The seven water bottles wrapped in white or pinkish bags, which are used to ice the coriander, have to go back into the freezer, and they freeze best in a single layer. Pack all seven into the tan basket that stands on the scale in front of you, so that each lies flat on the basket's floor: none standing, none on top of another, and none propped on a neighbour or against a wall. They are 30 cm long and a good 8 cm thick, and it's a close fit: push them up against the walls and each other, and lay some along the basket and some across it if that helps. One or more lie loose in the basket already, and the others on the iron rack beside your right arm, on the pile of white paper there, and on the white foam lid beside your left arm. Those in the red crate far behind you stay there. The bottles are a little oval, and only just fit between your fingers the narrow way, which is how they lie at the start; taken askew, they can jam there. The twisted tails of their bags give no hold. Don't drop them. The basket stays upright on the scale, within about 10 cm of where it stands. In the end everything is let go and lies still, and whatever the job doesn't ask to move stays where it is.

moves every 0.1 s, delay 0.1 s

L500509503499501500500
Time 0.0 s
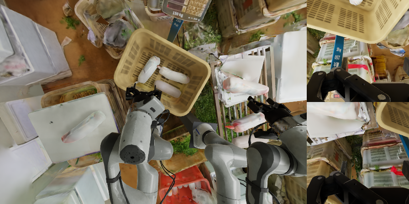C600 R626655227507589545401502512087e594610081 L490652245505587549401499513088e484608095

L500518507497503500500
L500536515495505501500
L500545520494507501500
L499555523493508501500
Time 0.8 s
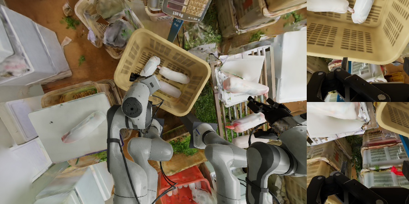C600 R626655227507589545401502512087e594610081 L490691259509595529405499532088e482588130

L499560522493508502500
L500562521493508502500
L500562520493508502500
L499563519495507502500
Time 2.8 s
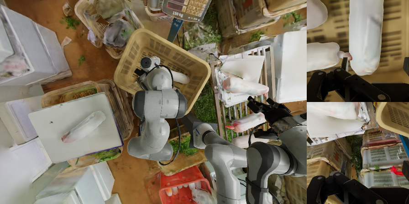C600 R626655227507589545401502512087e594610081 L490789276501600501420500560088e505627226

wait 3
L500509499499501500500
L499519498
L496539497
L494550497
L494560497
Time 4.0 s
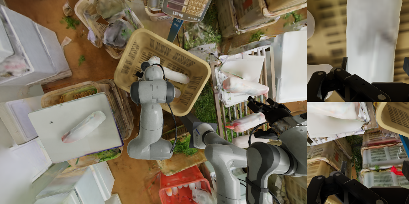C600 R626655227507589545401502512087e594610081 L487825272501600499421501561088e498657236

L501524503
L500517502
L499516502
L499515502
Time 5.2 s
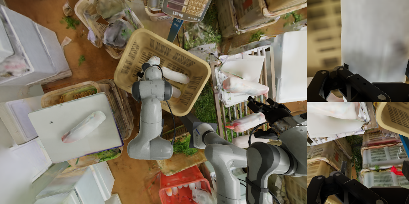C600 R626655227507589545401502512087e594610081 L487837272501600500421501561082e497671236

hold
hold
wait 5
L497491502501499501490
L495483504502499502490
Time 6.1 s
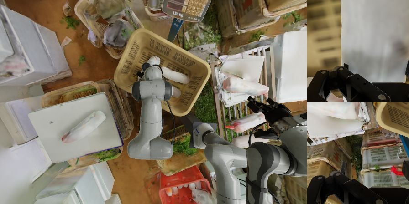C600 R626655227507589545401502512087e594610081 L486836273500600500421500561082e499670236

L483485508505496508490
L473493512508492513490
L465504516510491518490
L467508517510491518490
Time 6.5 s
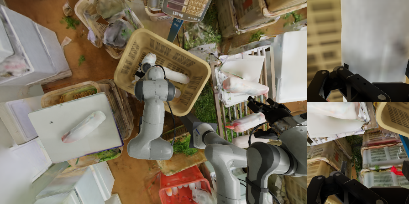C600 R626655227507589545401502512087e594610081 L476833279483598511417480551082e505672234

L472505516507494514490
L478503511503496508490
L482502505500498503490
L482501505
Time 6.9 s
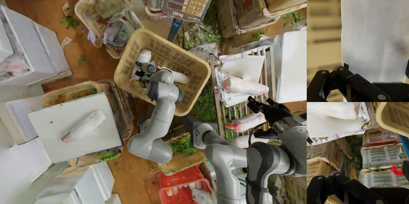C600 R626655227507589545401502512087e594610081 L466834286468593517418464544082e515682231

L487503503
L489503503
L493501501500500499514
L498500499500500499506
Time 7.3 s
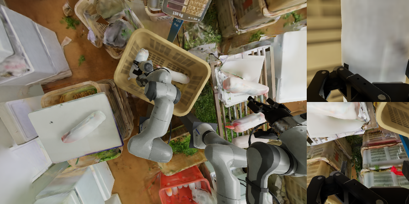C600 R626655227507589545401502512087e594610081 L462835288468593517418464544082e513684231

L500500497500500500506
L500500497
L500501494
L500502494
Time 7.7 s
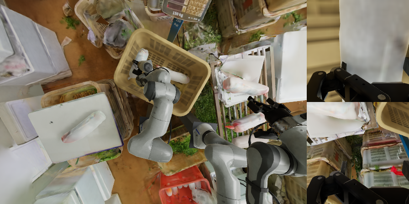C600 R626655227507589545401502512087e594610081 L462835288468593517418464544088e512684231

L500501497
hold
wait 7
L503491498
L506481497
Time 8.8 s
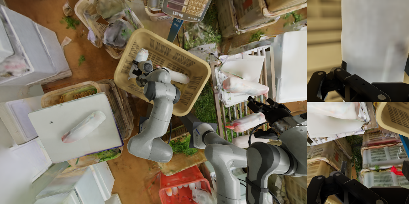C600 R626655227507589545401502512087e594610081 L462835287468593517418464544088e512681232

L510469495
L512464493
L515452491
L517443491
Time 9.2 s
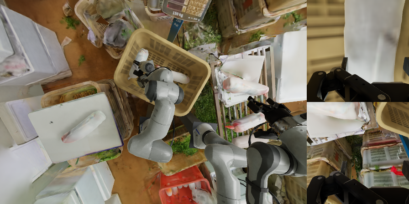C600 R626655227507589545401502512087e594610081 L467820285468593517418464544088e515666232

L514434494499501499500
L509432497499502499500
L501433502498502498500
L499433506498503498500
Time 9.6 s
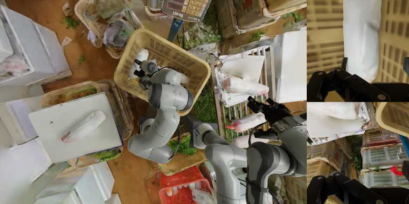C600 R626655227507589545401502512087e594610081 L471792285470594517418466546088e519640228

L497434509498504498500
L496434508498504498500
L494435507498504497500
L493434507498504497500
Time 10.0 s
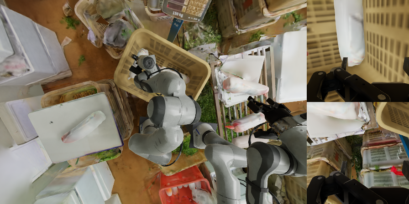C600 R626655227507589545401502512087e594610081 L470764289475595517420470552088e519618217

L487435505498504498500
L482436503497504499500
L474439499497504498500
L468441496497504497500
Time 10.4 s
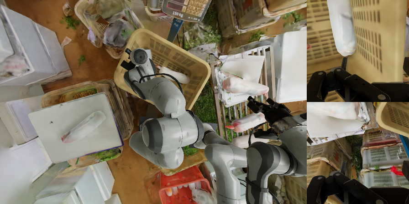C600 R626655227507589545401502512087e594610081 L463737292479597516422474557088e513602203

L459446491498505498500
L456450489498505498500
L452458486498504498500
L448461484497504498500
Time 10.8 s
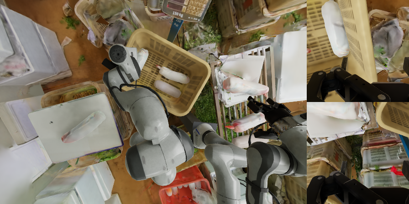C600 R626655227507589545401502512087e594610081 L445716288485598514425479563088e501591191

L445465481497504499500
L445467480498504498500
L446470475498505498500
L448470470497505498500
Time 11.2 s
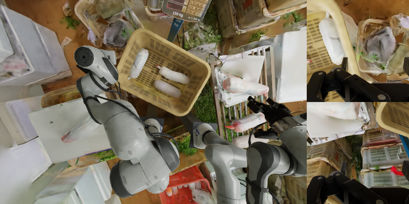C600 R626655227507589545401502512087e594610081 L421702280488599512429483568088e490587183

L453470464497504498500
L455470460498504498500
L460472452498504499500
L465473448497504499500
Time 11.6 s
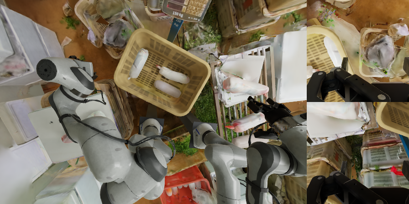C600 R626655227507589545401502512087e594610081 L402690264492599510433487573088e482585172

L472476443497504498500
L475478440497504498500
L481481437498504499500
L486482436498503500500
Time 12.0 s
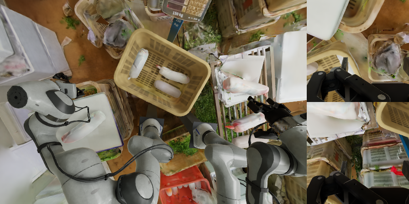C600 R626655227507589545401502512087e594610081 L391681239496600507438492578088e474585151

L492485435498503500500
L494486434497503499500
L495487433497502499500
L494486433498502500500
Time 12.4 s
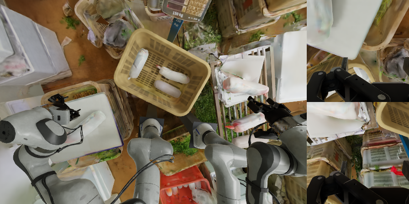C600 R626655227507589545401502512087e594610081 L387675211499600504441496580088e474589128

L495486434498503500500
L496487433498503499500
L495489440497502500500
L495489448498502500500
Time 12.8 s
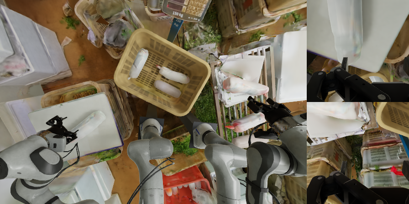C600 R626655227507589545401502512087e594610081 L385670184500600502444498583088e480595113

L497492464
L497494474498501500500
L497498488
L498499496
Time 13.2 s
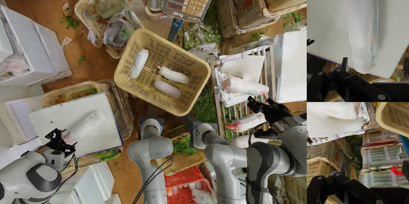C600 R626655227507589545401502512087e594610081 L384667174501600500446500584088e483597108

L498499499
L498499498
L498499498
L498499498
L498500498
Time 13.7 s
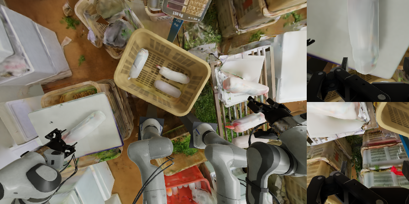C600 R626655227507589545401502512087e594610081 L384667174501600500446500584088e483597108

hold
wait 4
L498509498
L495519496
L492537493
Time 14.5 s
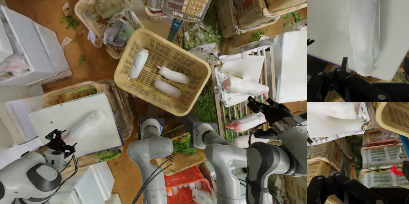C600 R626655227507589545401502512087e594610081 L383671172501600499446501584088e482597108

L489548491
L487558490
L487561491
L490555495
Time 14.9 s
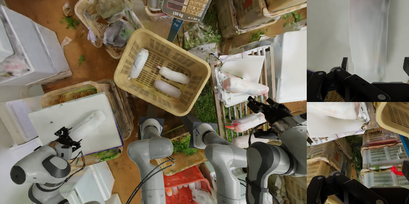C600 R626655227507589545401502512087e594610081 L378693168501600500446501584088e478598109

L494548498
L497534500
L499525501
L499517502
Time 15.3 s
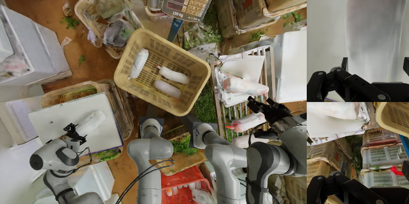C600 R626655227507589545401502512087e594610081 L377709167501600500446501584088e472598111

L499516501
L500515501
L500515501
L503512498500499499460
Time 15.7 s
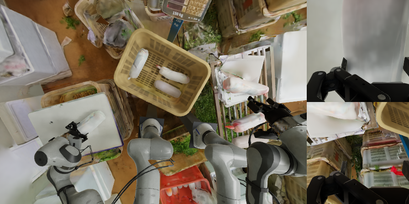C600 R626655227507589545401502512087e594610081 L375713168499600501446499584088e469599111

L505509495499499499460
L507507492498500498460
L506506493498500498460
L506506493498500498460
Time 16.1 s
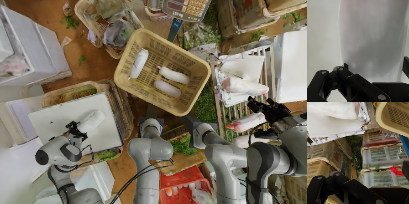C600 R626655227507589545401502512087e594610081 L375714169499600502445498584082e468599111

L506506493498500498460
L506506493
L506506493
L506506493
L506507493
L506507493
L506506493
L506506493
L506507493
L506507493
L506506493
L506506493
L506507493
L506507493498500498514
L506507493498500498505
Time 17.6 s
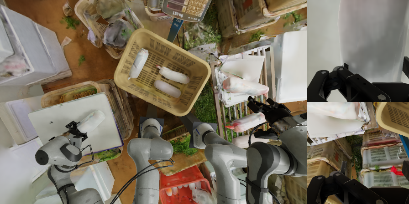C600 R626655227507589545401502512087e594610081 L375714169499600502445498584082e468599111

L506507493498500498505
L504504497
L500499503
hold
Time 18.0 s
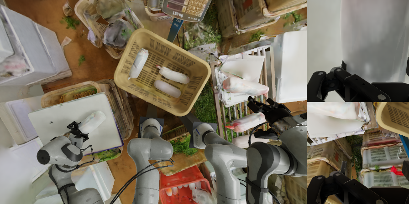C600 R626655227507589545401502512087e594610081 L376715167500600500445500584088e468599111

hold
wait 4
L500490500
L500479500
L500468499
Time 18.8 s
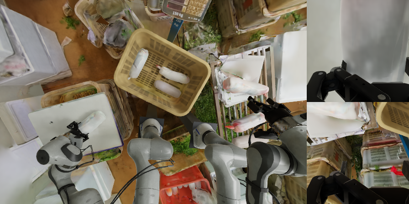C600 R626655227507589545401502512087e594610081 L376712167500600500445500584088e470599111

L501466499
L503464502
L505462503
L509450506
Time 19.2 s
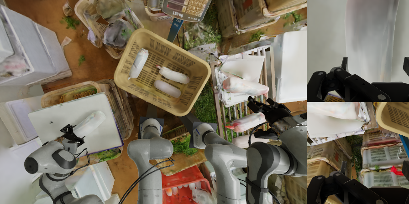C600 R626655227507589545401502512087e594610081 L377699167500600500445500584088e475598109

L512440507
L513439507
L512446507
L509464506
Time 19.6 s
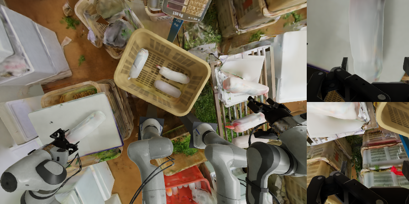C600 R626655227507589545401502512087e594610081 L381673170500600500445500584088e482598107

L506475504
L503491502
L502497502
L501500502
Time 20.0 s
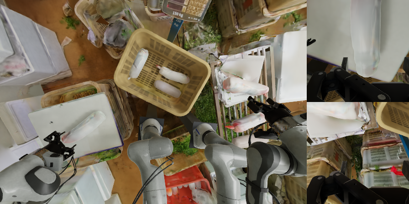C600 R626655227507589545401502512087e594610081 L383667171500600499445501584088e483598107

L501500502
hold
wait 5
L498510499
L496520497
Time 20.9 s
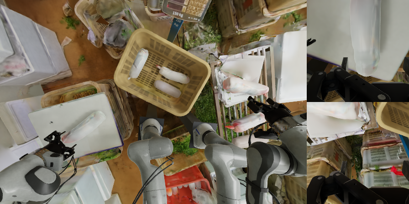C600 R626655227507589545401502512087e594610081 L383667171501600500445501584088e483598107

L491538494
L489548493
L487558493
L487561493
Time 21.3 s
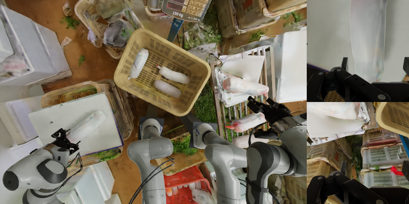C600 R626655227507589545401502512087e594610081 L380686168501600500445501584088e479598108

L490556495
L494549498
L496534500
L497525500
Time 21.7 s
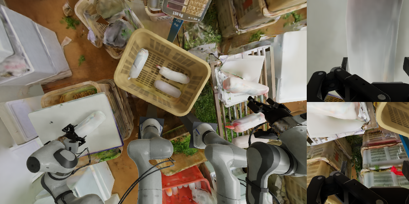C600 R626655227507589545401502512087e594610081 L377707167501600500445501584088e473599109

L498517500
L499516499
L499515500
L499514500
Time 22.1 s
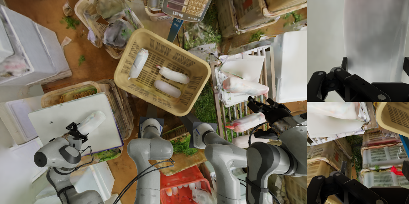C600 R626655227507589545401502512087e594610081 L377712168500600501445500584088e470599110

L501511498499500500460
L503509495499500499460
L499501499500500501460
L499500499500500501460
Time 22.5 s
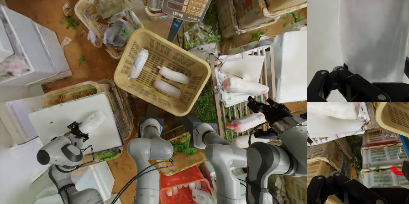C600 R626655227507589545401502512087e594610081 L377715167501600500445500584082e469600110

L499500499500500501460
L499501499500500500460
L499501500
hold
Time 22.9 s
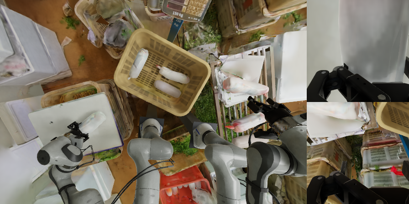C600 R626655227507589545401502512087e594610081 L377715167501600500445500584082e469600110

hold
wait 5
L499490500
L499479500
L501457502
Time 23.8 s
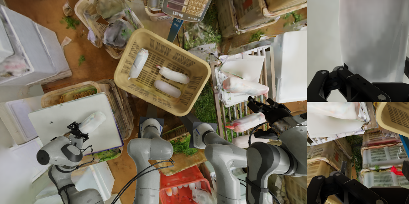C600 R626655227507589545401502512087e594610081 L377712167500600500445500584082e471599110

L504445506
L515444523500498500490
L524451539500497500490
L533468554500496499490
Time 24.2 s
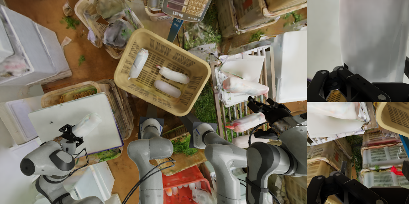C600 R626655227507589545401502512087e594610081 L382691176500600500443500582082e477597110

L535480557500495499490
L536488558500495500490
L537488558500495500490
L538491557500495500490
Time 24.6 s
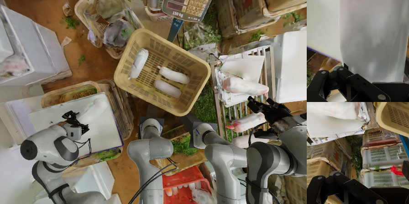C600 R626655227507589545401502512087e594610081 L396686196500600500438500579082e478595113

L539495556500495500490
L542502554500494500490
L544506553500494500490
L545512550500494500490
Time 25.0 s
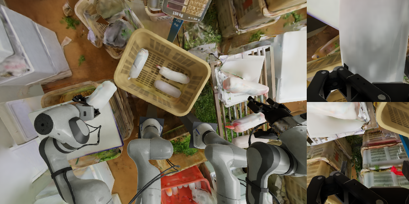C600 R626655227507589545401502512087e594610081 L416687221500600500432501573082e476591123

L546516548501494500490
L547522544501494500490
L548526541500494500490
L548530538500494500490
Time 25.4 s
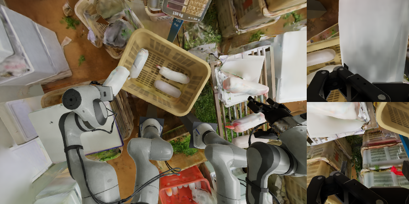C600 R626655227507589545401502512087e594610081 L437696239500600500425500567082e476586136

L547533537500494500490
L546537533501494500490
L545540532501494500490
L542544531501494499490
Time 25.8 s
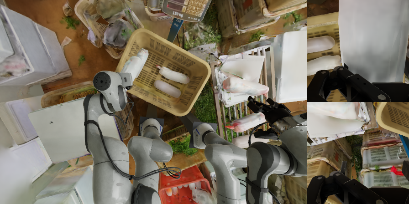C600 R626655227507589545401502512087e594610081 L457712252500600500420500560082e481584156

L540547530500495499490
L535551528500495500490
L533554527501496500490
L528558524501496499490
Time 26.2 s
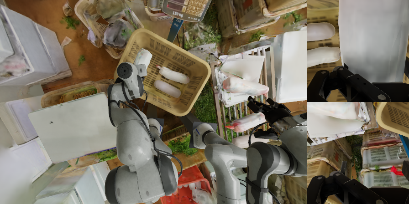C600 R626655227507589545401502512087e594610081 L472734262499600500416500554082e493588183

L525560522501496499490
L521561520500497499490
L518562519501498499490
L514564516501498499490
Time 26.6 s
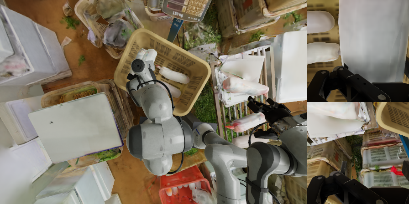C600 R626655227507589545401502512087e594610081 L481761268499600499413500550082e504604208

L512566515501497499490
L511559513
L510552513501498499490
L507534510
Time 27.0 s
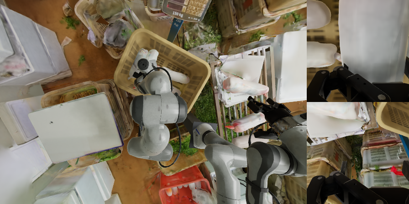C600 R626655227507589545401502512087e594610081 L485787272500600499412500547082e504622224

L506523507
L504507504
L503500502
L501497501
